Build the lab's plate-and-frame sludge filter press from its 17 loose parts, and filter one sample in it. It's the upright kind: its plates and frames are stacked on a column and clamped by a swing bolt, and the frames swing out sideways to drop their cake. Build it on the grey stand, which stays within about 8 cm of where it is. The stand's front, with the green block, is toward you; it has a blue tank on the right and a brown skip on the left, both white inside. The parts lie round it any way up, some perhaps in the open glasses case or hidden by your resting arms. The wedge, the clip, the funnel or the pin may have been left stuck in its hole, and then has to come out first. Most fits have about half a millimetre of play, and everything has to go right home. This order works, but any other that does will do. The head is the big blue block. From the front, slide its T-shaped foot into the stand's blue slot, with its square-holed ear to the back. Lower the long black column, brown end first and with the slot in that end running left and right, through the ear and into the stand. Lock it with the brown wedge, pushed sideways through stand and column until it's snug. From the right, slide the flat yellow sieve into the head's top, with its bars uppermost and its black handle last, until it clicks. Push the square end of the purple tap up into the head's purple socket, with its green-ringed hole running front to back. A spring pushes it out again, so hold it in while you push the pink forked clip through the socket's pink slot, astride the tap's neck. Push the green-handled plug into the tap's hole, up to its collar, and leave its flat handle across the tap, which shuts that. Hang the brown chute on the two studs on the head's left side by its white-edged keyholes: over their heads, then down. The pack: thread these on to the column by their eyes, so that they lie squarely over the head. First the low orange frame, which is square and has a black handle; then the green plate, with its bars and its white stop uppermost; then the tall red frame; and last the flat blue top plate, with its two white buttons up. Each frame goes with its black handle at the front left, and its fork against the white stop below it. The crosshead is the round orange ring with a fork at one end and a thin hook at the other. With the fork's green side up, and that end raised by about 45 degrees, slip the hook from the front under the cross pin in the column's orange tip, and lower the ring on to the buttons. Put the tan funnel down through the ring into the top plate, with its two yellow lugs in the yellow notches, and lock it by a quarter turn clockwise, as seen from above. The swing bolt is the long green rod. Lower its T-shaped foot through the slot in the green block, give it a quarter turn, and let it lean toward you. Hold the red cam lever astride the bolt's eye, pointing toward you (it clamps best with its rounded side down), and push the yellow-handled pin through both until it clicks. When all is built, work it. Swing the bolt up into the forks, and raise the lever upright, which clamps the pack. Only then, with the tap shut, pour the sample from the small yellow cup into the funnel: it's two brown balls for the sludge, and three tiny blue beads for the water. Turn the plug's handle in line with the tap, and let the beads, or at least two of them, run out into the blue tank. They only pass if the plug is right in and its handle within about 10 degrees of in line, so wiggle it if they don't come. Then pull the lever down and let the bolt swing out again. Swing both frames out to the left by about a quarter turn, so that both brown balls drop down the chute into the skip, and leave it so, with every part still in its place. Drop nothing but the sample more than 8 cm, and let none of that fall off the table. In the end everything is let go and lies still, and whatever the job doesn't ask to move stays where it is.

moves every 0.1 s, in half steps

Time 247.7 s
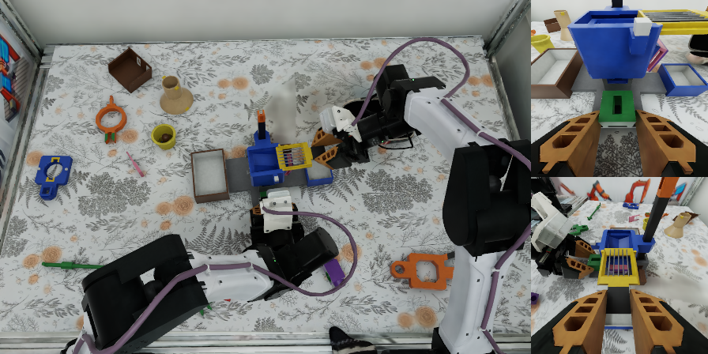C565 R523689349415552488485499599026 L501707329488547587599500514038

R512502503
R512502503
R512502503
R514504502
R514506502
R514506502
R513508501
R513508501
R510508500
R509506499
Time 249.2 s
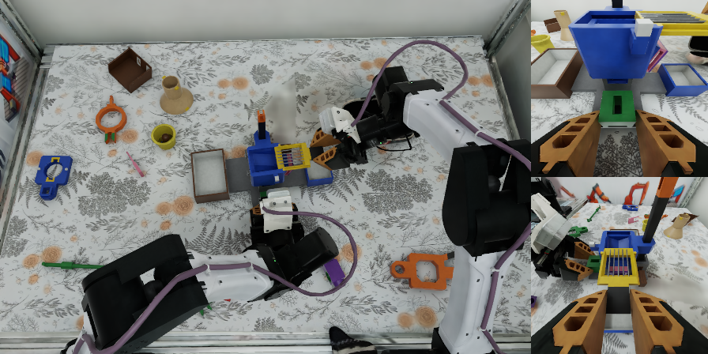C565 R522689349414550488486499599026 L501707329488547587599500514038

R506502498
R506502498
R506502498
R506500498
R508500497
R508500497
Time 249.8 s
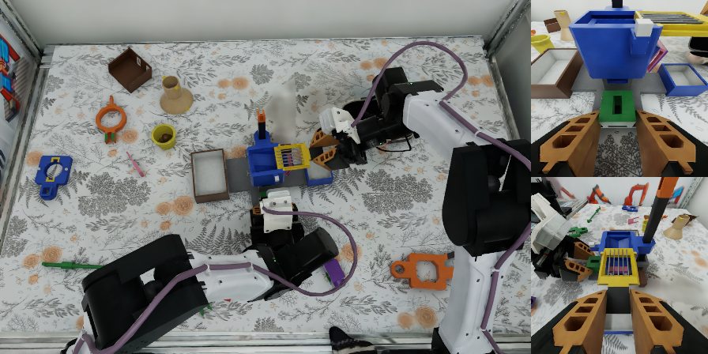C565 R522689349414549488486499599026 L501707329488547587599500514038

R506500498
R506500498
R506500498
R506500498
R507500500
R506500501
R504500499
hold
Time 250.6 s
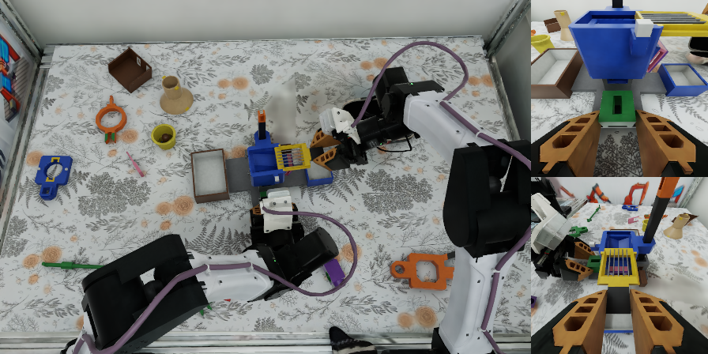C565 R522689349414550489486499599026 L501707329488547587599500514038

hold
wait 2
R489500495
R475500493
R470500492
R462500495498498501490
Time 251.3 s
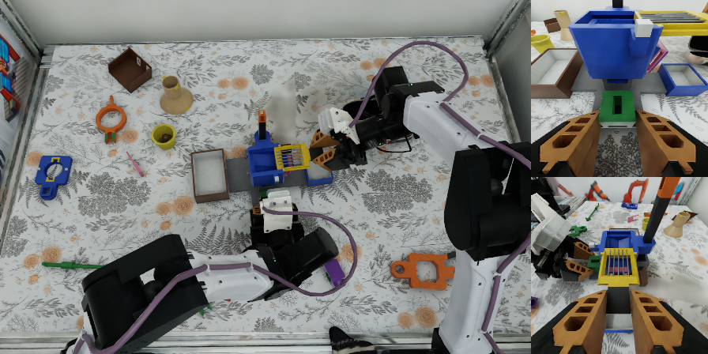C565 R521689348415552490488500599026 L501707329488547587599500514038

R457502494
R457502494
R457502494
R457502494
R455502493
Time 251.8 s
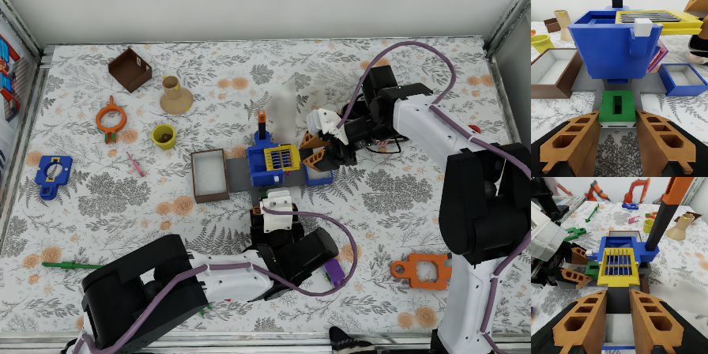C565 R517689348416552489487500599026 L501707329488547587599500514038

R455502493
R457502494
R459502495499498506490
R462504495499498506490
R467500492500496507490
